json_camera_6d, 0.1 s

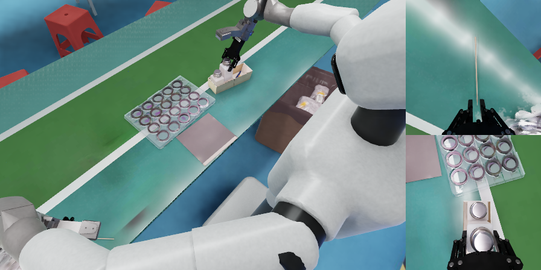R 115 -334 1033, -37 67 64, -52 -72 45, 50. L -425 329 709, 0 53 85, -4 85 -53, 14. Camera 821, 0 -53 -85
{"right": {"position": [0.115, -0.334, 1.033], "rotation": [-0.767, 0.168, -0.619, -0.522, -0.725, 0.450], "gripper": 0.050}, "left": {"position": [-0.425, 0.329, 0.709], "rotation": [0.999, 0.038, -0.020, -0.043, 0.846, -0.532], "gripper": 0.014}}

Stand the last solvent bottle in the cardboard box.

{"right": {"position": [0.114, -0.332, 1.035], "rotation": [-0.767, 0.164, -0.620, -0.520, -0.725, 0.451], "gripper": 0.039}, "left": {"position": [-0.425, 0.329, 0.709], "rotation": [0.999, 0.038, -0.020, -0.043, 0.845, -0.533], "gripper": 0.014}}
